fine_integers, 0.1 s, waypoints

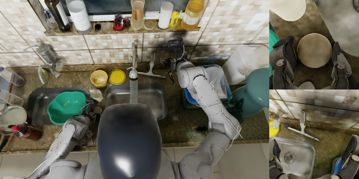R 556 -235 451, 80 15 -58, 17 -99 -1, 121. L 370 203 144, 60 -31 -74, -46 -89 0, 64. Camera 31 -20 1247, 40 -2 -92, -4 -100 0
55568,-23518,45112,-27077,-2279,-13948,12060,37024,20338,14404,27034,-6541,10501,6374

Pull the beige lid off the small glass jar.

55568,-23518,45113,-27077,-2279,-13948,12060,37024,20338,14404,26922,-6636,10567,7633
